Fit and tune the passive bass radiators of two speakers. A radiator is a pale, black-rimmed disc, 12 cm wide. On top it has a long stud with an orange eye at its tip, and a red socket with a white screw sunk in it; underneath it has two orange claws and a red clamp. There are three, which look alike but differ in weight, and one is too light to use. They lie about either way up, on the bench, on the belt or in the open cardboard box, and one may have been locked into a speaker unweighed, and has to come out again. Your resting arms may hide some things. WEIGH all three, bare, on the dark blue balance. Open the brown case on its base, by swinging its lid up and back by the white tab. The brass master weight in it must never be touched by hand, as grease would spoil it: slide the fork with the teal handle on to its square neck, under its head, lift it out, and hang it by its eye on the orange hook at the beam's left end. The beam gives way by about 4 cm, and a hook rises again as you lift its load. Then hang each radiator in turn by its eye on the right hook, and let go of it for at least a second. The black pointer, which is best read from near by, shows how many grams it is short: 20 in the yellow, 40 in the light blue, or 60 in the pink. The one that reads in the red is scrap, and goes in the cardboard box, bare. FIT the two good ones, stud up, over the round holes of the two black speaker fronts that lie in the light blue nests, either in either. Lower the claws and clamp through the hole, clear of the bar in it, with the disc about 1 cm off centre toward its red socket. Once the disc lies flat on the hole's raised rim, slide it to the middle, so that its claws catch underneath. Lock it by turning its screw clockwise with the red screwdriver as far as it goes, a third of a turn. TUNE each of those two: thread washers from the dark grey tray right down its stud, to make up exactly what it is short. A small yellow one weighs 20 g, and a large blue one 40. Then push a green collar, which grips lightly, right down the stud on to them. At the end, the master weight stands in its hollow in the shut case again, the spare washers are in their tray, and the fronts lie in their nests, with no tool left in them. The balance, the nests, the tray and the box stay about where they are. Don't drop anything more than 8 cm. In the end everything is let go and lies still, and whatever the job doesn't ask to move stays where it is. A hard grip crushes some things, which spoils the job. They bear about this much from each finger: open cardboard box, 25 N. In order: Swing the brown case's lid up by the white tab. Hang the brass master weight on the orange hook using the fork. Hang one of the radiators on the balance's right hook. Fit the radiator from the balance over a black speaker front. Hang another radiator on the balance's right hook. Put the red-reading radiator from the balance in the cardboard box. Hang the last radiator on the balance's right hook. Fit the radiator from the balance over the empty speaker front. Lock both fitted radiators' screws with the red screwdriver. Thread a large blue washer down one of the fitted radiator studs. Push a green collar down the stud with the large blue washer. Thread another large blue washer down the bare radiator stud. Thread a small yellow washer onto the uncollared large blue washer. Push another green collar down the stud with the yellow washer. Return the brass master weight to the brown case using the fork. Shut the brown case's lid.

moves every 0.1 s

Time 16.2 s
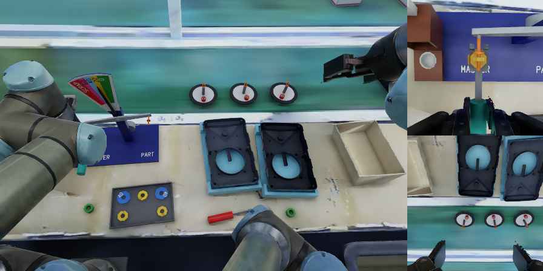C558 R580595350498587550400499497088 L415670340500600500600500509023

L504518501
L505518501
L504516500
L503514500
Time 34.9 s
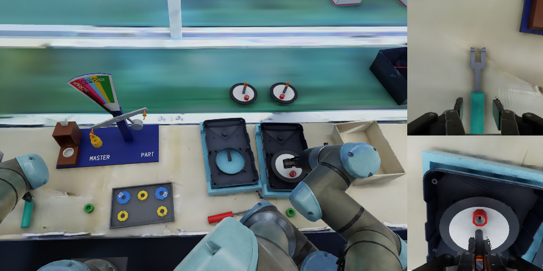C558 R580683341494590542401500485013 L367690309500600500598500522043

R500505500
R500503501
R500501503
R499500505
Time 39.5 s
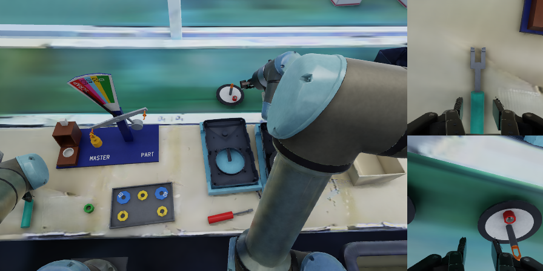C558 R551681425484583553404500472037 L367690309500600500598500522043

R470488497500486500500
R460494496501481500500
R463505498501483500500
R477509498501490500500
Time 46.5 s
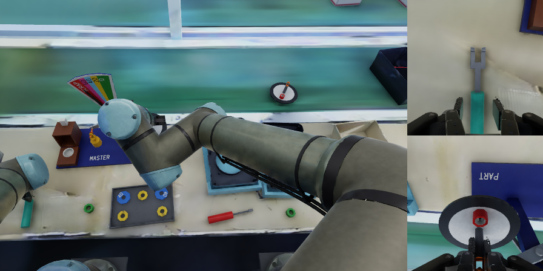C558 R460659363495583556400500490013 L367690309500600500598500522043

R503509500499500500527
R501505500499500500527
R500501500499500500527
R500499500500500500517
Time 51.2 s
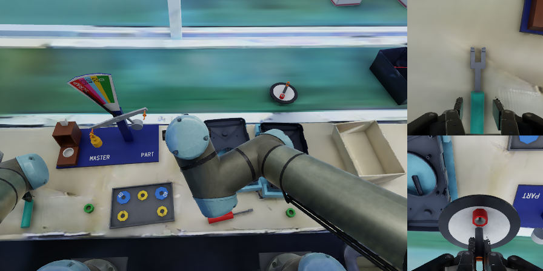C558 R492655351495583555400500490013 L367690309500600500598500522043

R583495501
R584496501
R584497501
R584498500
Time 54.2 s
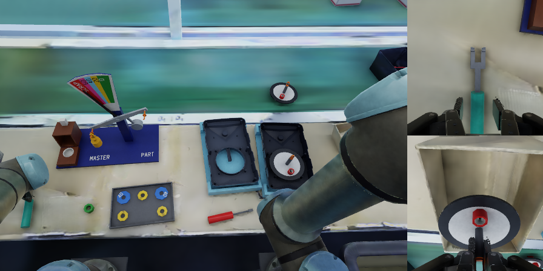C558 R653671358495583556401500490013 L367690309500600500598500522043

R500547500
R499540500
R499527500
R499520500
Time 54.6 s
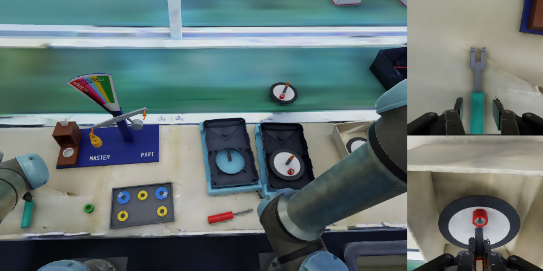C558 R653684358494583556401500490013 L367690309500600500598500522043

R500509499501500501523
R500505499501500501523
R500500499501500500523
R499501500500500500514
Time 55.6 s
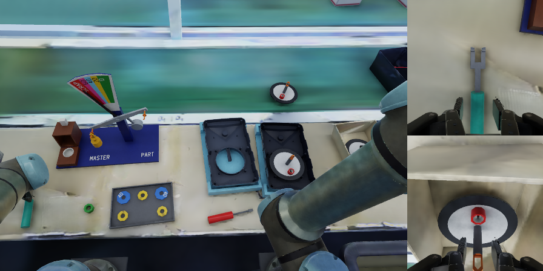C558 R652685358493582556401499490037 L367690309500600500598500522043

R497448493500501499500
R491437501500502500500
R469454524500507500500
R451480540500511500500
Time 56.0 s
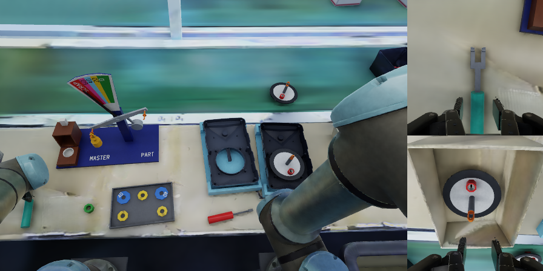C558 R646666360496582557400499495037 L367690309500600500598500522043

R437503555500514500500
R440504555500514499500
R443509559499514500500
R446512561499514500500
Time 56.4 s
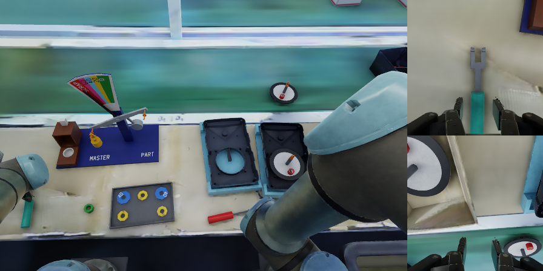C558 R624668380507583556401500512037 L367690309500600500598500522043

R452515565500513500500
R456517567500513500500
R458519569500513500500
R459519569500514500500
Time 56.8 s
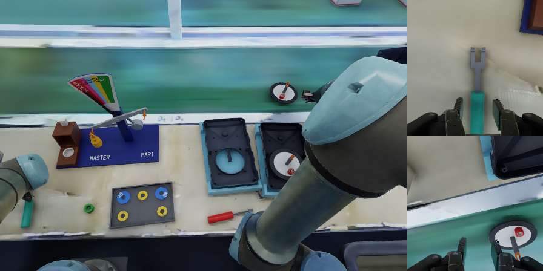C558 R608674403516583554404500529037 L367690309500600500598500522043

R461519566500513500500
R463518564500513500500
R470515551500510500500
R476512539500508500500
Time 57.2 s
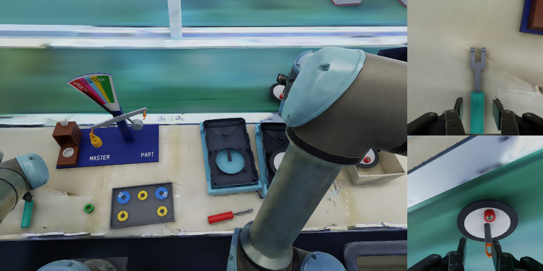C558 R596679423523583551409500542037 L367690309500600500598500522043

R489507519500504500500
R495503508
hold
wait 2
R503508504
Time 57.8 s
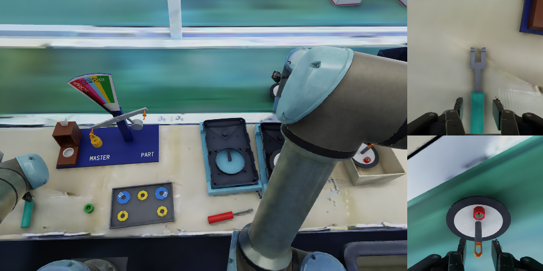C558 R592681428525583550411500545037 L367690309500600500598500522043

R505516509
R507522513
R507521513
R506516510
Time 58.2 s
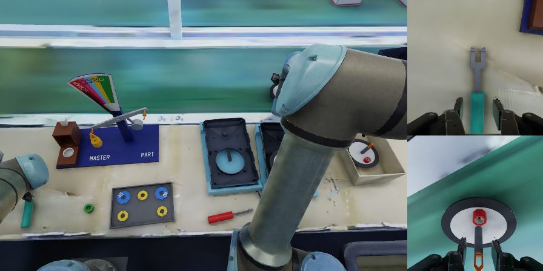C558 R594687431525583550411500545037 L367690309500600500598500522043

R505512507
R503506504500500500464
R502503502500500500464
R500500501500500500464
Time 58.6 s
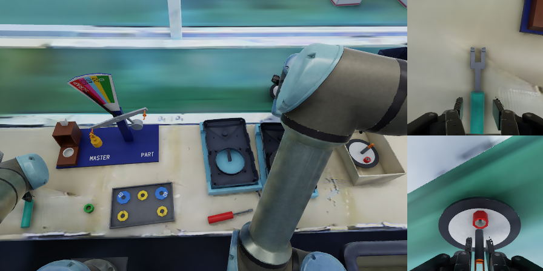C558 R595690433525583550411500545017 L367690309500600500598500522043

R500500500500500500480
R500500500500500500488
R500500500500500500488
R498486499500500500488
R495472497
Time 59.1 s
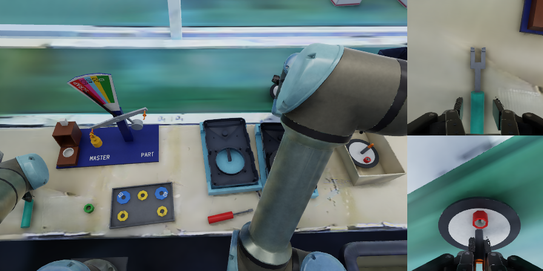C558 R595689433525583550411500545013 L367690309500600500598500522043

R475463482500497500490
R457466469500494500490
R440472456500492500490
R438473455500492500490
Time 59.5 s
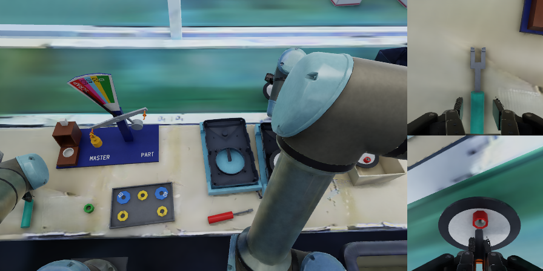C558 R580677421522583551408500539013 L367690309500600500598500522043

R436474453500492500490
R438473454500492500490
R437473454501492500490
R437474454501492500490
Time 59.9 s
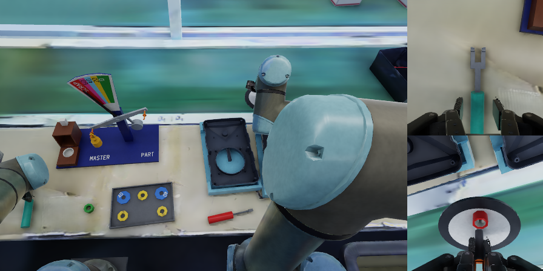C558 R558668404517583553404500529013 L367690309500600500598500522043

R435476454500492500490
R434478455500492500490
R432481457500492500490
R432483458501492500490
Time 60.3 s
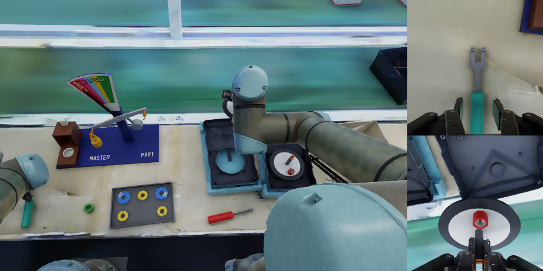C558 R535661387511583555402500519013 L367690309500600500598500522043

R429486460500492500490
R428488462500491500490
R426491464500491500490
R426492467501492500490
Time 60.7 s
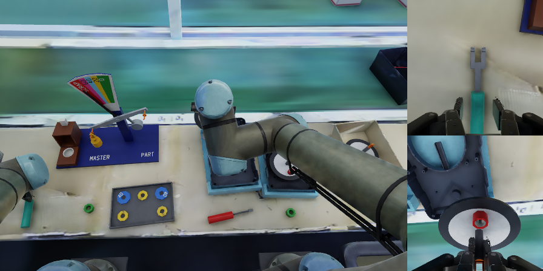C558 R509657373505583556400500509013 L367690309500600500598500522043

R424495468501492500490
R424498470500492500490
R424500471500492500490
R423500471500492500490
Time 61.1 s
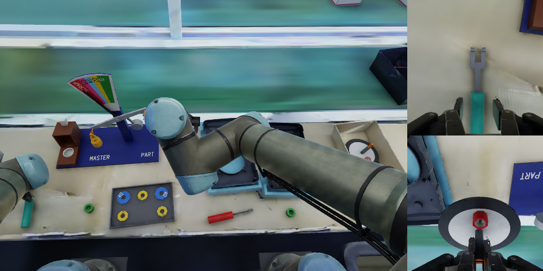C558 R482656361500583556400500499013 L367690309500600500598500522043

R430500474500493500490
R437500477500493500490
R458500493500496500490
R473501506
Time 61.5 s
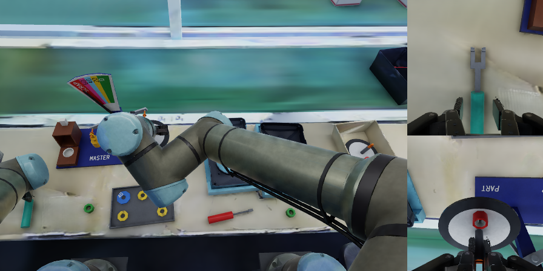C558 R462656354496583556400500491013 L367690309500600500598500522043

R490500510
R496500505
hold
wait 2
R500499504500499500490
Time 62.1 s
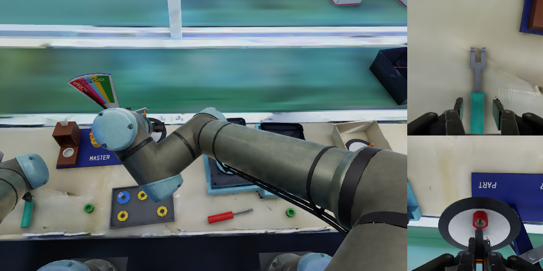C558 R461656356496583556400501491013 L367690309500600500598500522043

R499500508
R499500511
R498501512
R499500512
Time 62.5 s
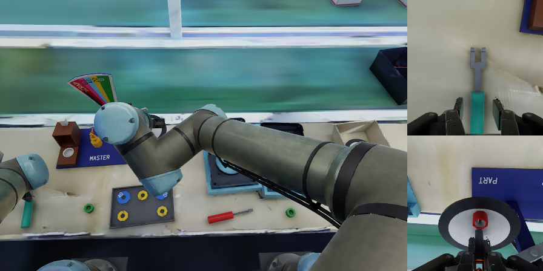C558 R460656360495583556400501491013 L367690309500600500598500522043

R499500513
R500505508
R500509505
R502514501
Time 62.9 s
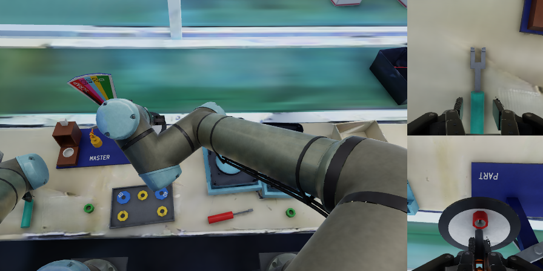C558 R460658363495583556400500491013 L367690309500600500598500522043

R504515501
R504510500499500500527
R502505499499500500527
R501501499499500500527
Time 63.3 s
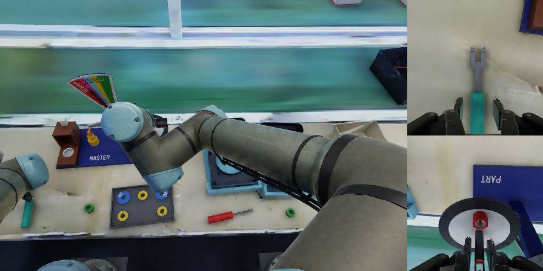C558 R461661363495583555400501491029 L367690309500600500598500522043

R500500500500500500518
R500500500500500500506
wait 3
R500494496
R500488492
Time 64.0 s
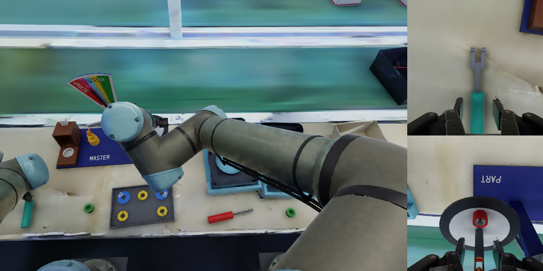C558 R461661363495583555400501491040 L367690309500600500598500522043

R500483489
R500483489
R501484490
R501485490
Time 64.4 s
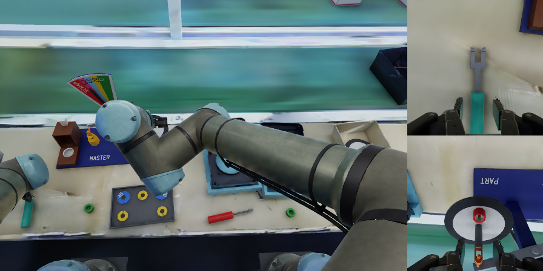C558 R462655358495583555400501491040 L367690309500600500598500522043

R500490494
R499495497
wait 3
R500507505
R500515510
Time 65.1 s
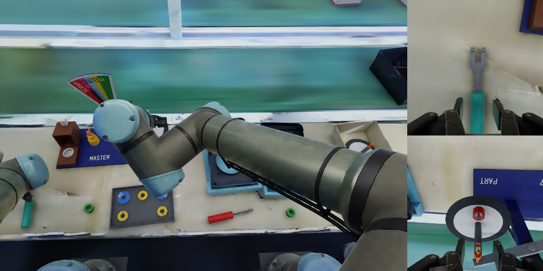C558 R461653357495583555400500491040 L367690309500600500598500522043

R500521514
R500522513
R500517510
R500514508
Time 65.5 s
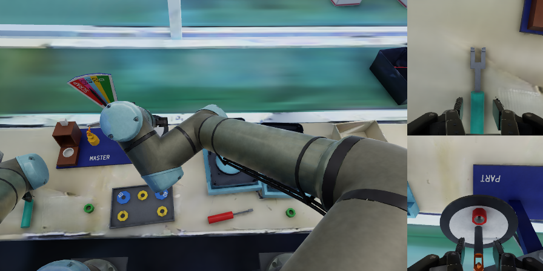C558 R461660362495583556400500491040 L367690309500600500598500522043

R501508504500500501460
R501505502500500501460
R501502500500500500461
R500500500500500500476
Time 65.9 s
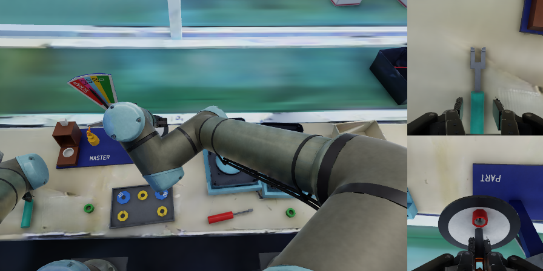C558 R461661363495583556400500491013 L367690309500600500598500522043

R500501500500500500487
R500501500500500500487
R500501499500500500487
hold
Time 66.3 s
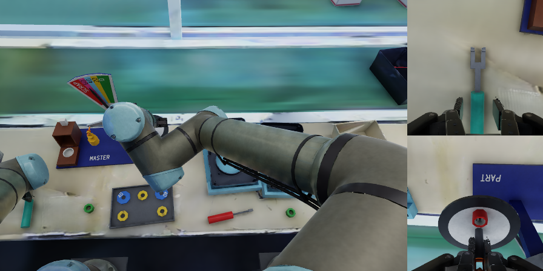C558 R461661363495583556400500491013 L367690309500600500598500522043

hold
R498493500
R496486500
R495482500
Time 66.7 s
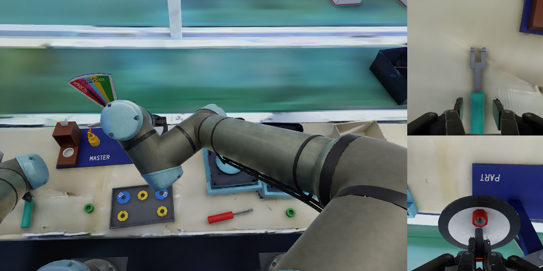C558 R461660363495583556400500491013 L367690309500600500598500522043

R497483500
R499490499
R499494499
R500497492
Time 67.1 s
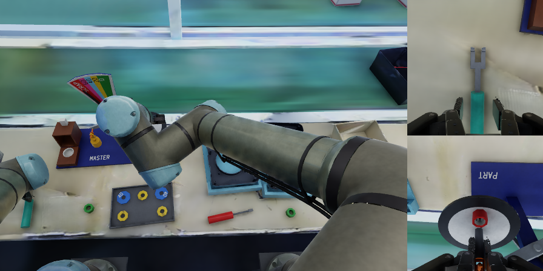C558 R460656363495583556400500491013 L367690309500600500598500522043

R500498486
R501498480
R501499479
R512499474
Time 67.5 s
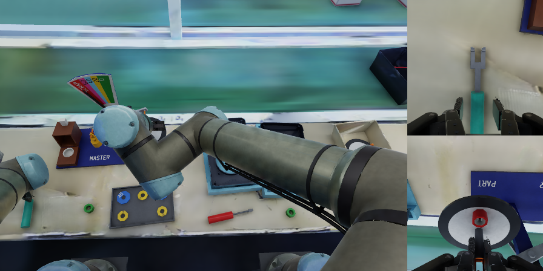C558 R461656356495583556400500491013 L367690309500600500598500522043

R522499470500499500490
R548499477500497500490
R566500488500495500490
R581501495500494500490
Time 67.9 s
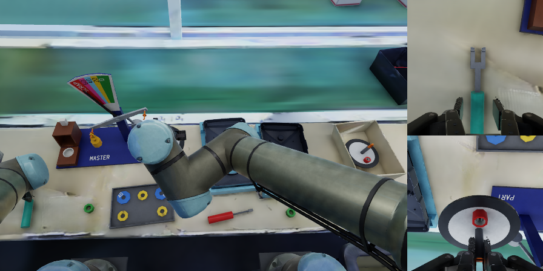C558 R475657349493583555401500488013 L367690309500600500598500522043

R581500495501494500490
R580503495501494500490
R580506495501495500490
R576519493500495500490
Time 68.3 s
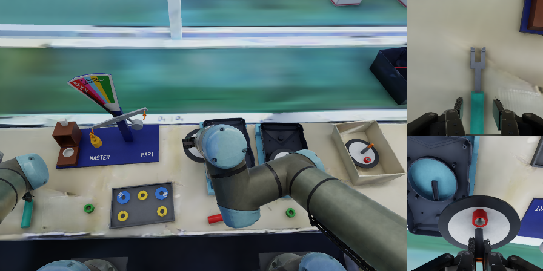C558 R504659348489583555402501480013 L367690309500600500598500522043

R573528491500494501490
R560536492500495500490
R549535493501496500490
R527532496
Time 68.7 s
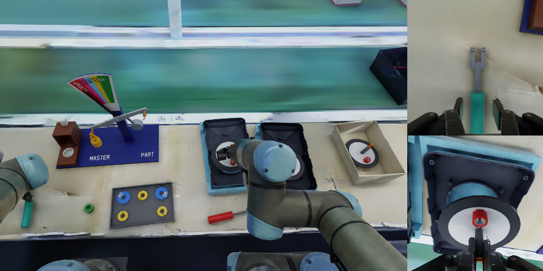C558 R527670346486583554403500474013 L367690309500600500598500522043

R514530498
R502517500
R501508500
hold
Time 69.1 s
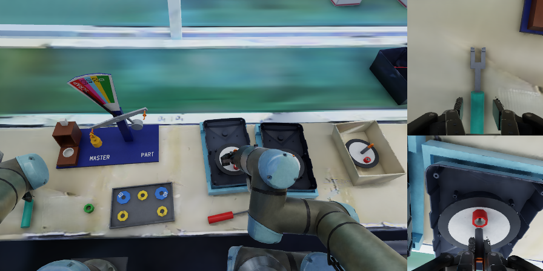C558 R530677345486583554403500474013 L367690309500600500598500522043

hold
hold
R499502501
R499505501500500501490
R499509500
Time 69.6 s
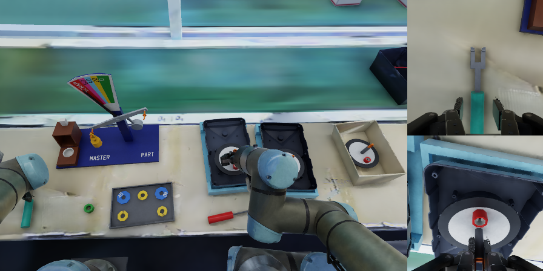C558 R530678346485583554404500474013 L367690309500600500598500522043

R500511499
R500513500
R500513500
R500511500
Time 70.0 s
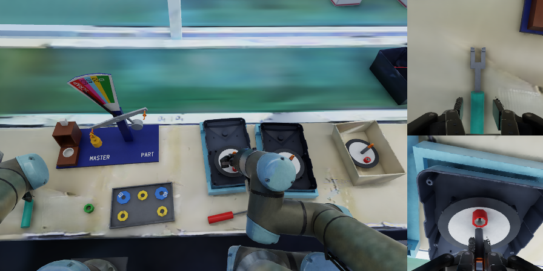C558 R530682346485583554403500474013 L367690309500600500598500522043

R500508499
R500504500
R500502501
R499500503
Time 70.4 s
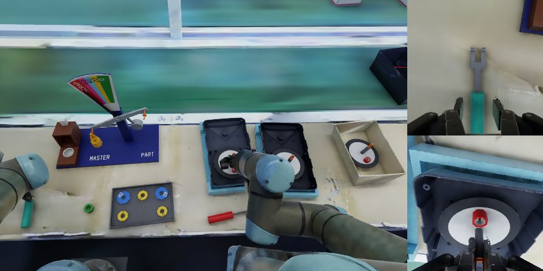C558 R530684346485583554403500474013 L367690309500600500598500522043

R499500506
R498500507
R499500508
R499499505500500500523
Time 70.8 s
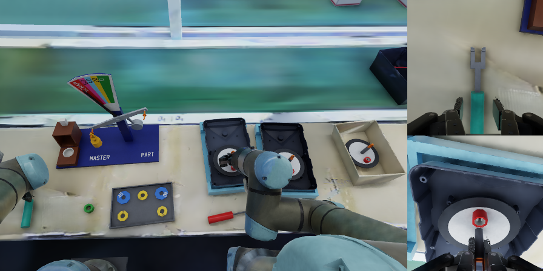C558 R530684348485583554404499474013 L367690309500600500598500522043

R500499503500500500523
R500499500500500500523
R500499500500500500514
hold
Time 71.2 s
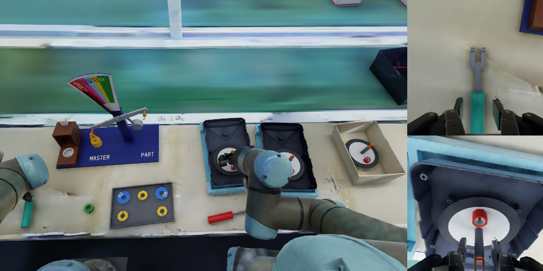C558 R530684348485583554404499474036 L367690309500600500598500522043

hold
hold
hold
R502489494
R503479487
